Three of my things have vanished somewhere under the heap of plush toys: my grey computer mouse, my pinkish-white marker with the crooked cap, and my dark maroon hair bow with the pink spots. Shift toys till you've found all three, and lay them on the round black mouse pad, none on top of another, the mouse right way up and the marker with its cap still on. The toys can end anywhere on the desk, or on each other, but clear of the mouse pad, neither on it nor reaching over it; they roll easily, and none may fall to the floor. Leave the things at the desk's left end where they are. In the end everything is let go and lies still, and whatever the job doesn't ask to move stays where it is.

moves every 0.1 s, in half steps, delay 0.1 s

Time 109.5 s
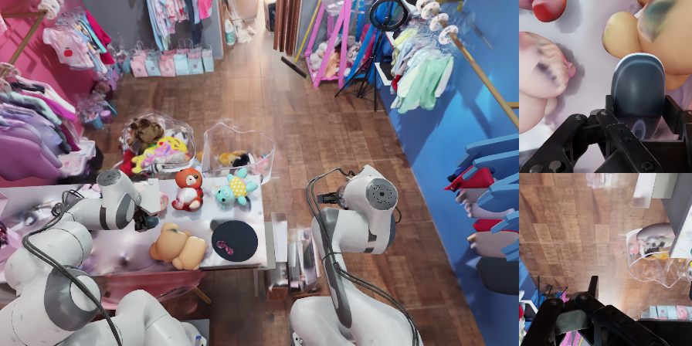C556 R559718370497588548400500494088e550677220 L385777379500600504522504403052e395655272

L531510470489500500490
L531510470489500500490
L524510469489500500490
L518512469489500500490e515494500
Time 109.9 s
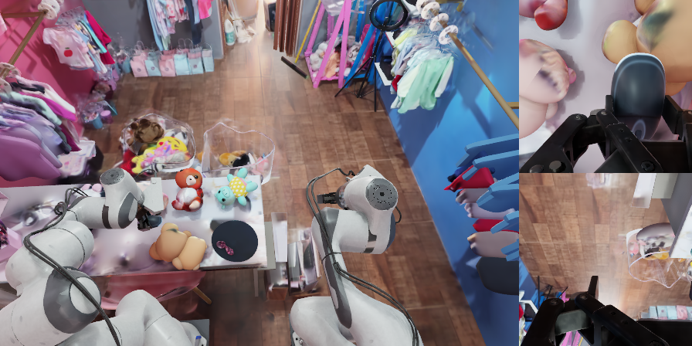C556 R559718370497588548400500494088e550677220 L387776379500600505522504403052e395655272

L514514467489500500490e515494500
L512516466489500500490
L514518467489500500490
L516518468489500500490
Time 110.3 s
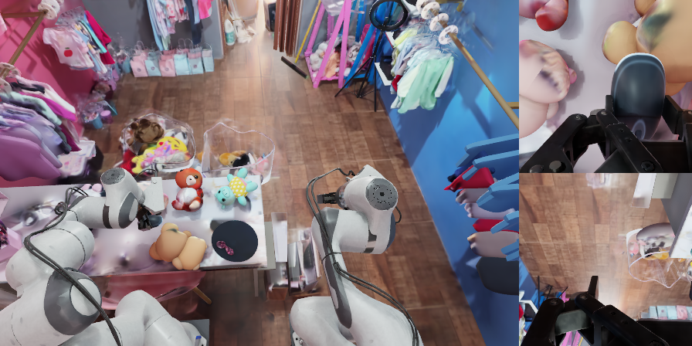C556 R559718370497588548400500494088e550677220 L388776379499600504522504403052e395654271

L514516473489500500490
L507512483494500499490
L501506494
L496504498
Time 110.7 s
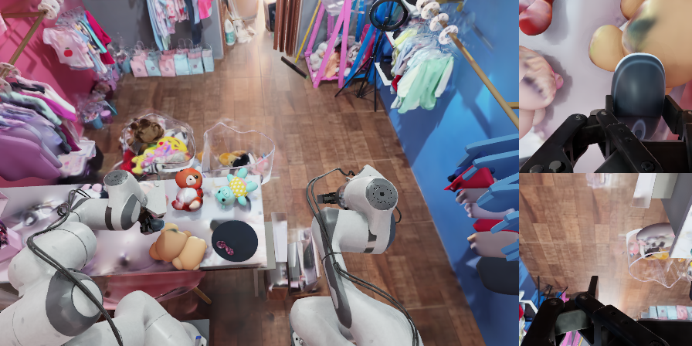C556 R559718370497588548400500494088e550677220 L390778375500600501522501402052e396654271

L496500500
hold
L498498504
L498498504
